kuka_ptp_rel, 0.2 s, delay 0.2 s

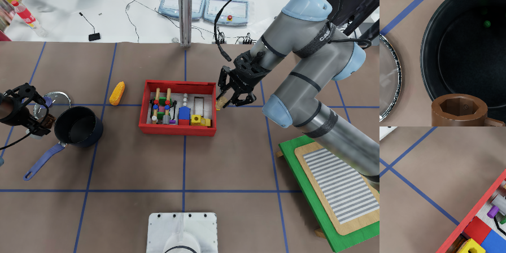R joints 51 -55 104 -89 145 -68, 476 -138 274, -18 39 -90, 79 61 11, 30. L joints -54 -86 -113 -101 -121 -4, 434 539 141, 3 8 -100, -65 -75 -8, 54. Camera 188 -20 788, 36 -1 -93, 0 -100 1

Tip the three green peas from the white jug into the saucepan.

R: GRIP(0.3)
L: PTP_REL {A1 0.23, A2 0.67, A3 -0.34, A4 -1.17, A5 0.07, A6 -0.66}
L: GRIP(14.8)
